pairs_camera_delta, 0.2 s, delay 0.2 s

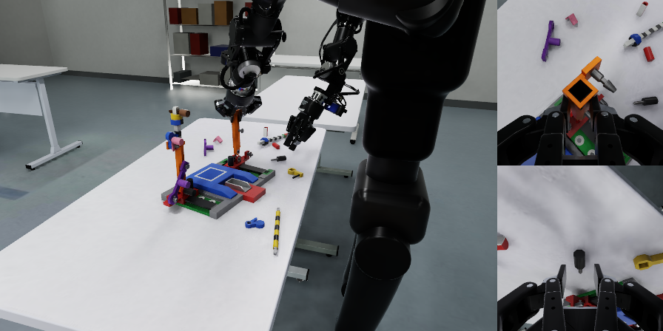R 138 -68 1201, -48 86 19, 34 38 -86, 36. L -39 -143 1076, -13 40 91, 97 -12 20, 22. Camera 470, 0 -92 -40

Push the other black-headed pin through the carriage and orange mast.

R: position x=+0 y=+0 z=+0 grip=-1 | L: position x=-2 y=+3 z=+1 rotation rx=+0.1 ry=-0.3 rz=-0.7 grip=-22
